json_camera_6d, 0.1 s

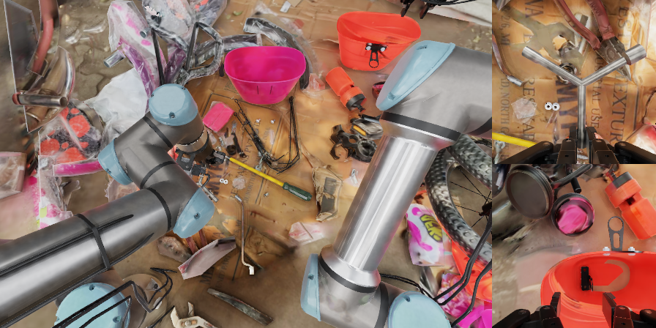R 504 -455 772, 3 40 92, -98 -15 10, 50. L -115 -3 733, 4 33 94, -97 -22 12, 14. Camera 764, -3 -39 -92
{"right": {"position": [0.504, -0.455, 0.772], "rotation": [-0.180, 0.905, -0.386, -0.983, -0.153, 0.102], "gripper": 0.050}, "left": {"position": [-0.115, -0.003, 0.733], "rotation": [-0.244, 0.920, -0.308, -0.969, -0.218, 0.117], "gripper": 0.014}}

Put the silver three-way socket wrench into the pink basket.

{"right": {"position": [0.504, -0.455, 0.772], "rotation": [-0.180, 0.905, -0.385, -0.983, -0.152, 0.102], "gripper": 0.050}, "left": {"position": [-0.107, -0.033, 0.711], "rotation": [-0.179, 0.943, -0.280, -0.983, -0.159, 0.091], "gripper": 0.000}}
